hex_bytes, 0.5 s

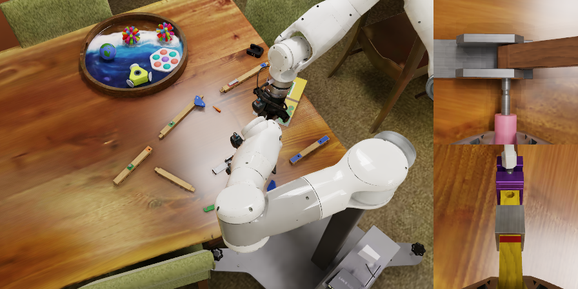R 151 1087 728, -16 98 -12, -61 0 79, 12. L 79 1184 615, -15 97 21, 81 0 58, 10. Camera 1204, 0 86 51, 100 0 0

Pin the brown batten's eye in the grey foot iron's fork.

800806800800800800FFF84C7FA826800800800FFF
